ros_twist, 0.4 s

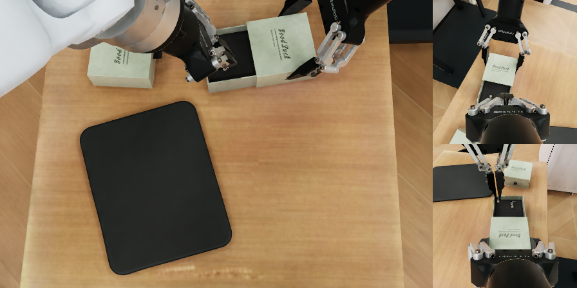R 629 -41 490, -12 56 -82, 98 22 0, 78. L 589 26 533, 18 -38 -91, -90 -43 0, 5. Camera 303 2 1160, 28 6 -96, 6 -100 -4

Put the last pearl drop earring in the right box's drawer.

right_twist: {linear: {x: 0.000, y: 0.000, z: 0.000}, angular: {x: 0.00, y: 0.00, z: 0.00}}
right_gripper: {position: 0.071}
left_twist: {linear: {x: 0.028, y: -0.016, z: -0.031}, angular: {x: 0.00, y: -0.01, z: -0.04}}
left_gripper: {position: 0.000}
